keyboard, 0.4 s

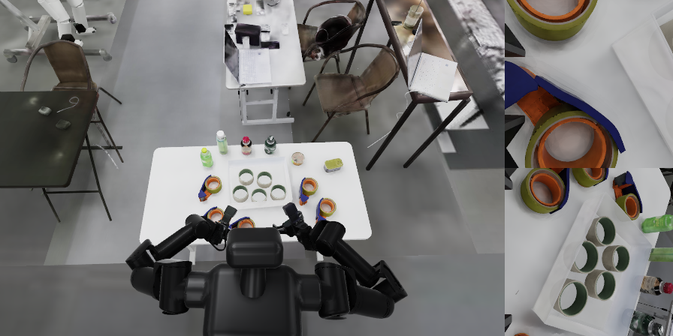R 118 1276 448, -39 71 59, 84 0 55, 107. L -145 1439 435, 16 94 29, 89 -1 -46, 59. Camera 1474, -2 87 49, 100 2 0

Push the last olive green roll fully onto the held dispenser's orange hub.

R> x1 L> d1 r4 s1 z5
